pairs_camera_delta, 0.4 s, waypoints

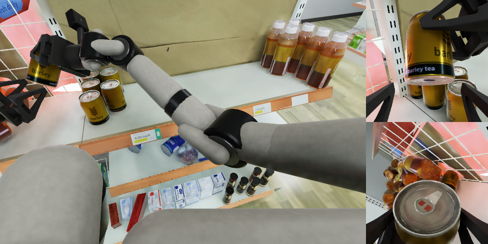R -349 -163 470, -94 -7 33, 33 5 94, 66. L -385 -87 459, 46 -68 57, 89 34 -31, 78. Base. Camera 422, -2 -70 -71

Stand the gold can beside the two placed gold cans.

R: position x=+42 y=+9 z=-2 rotation rx=+8.1 ry=+5.8 rz=-3.1 grip=-15 | L: position x=-30 y=+33 z=-24 rotation rx=-5.8 ry=-2.5 rz=+2.0 grip=+2
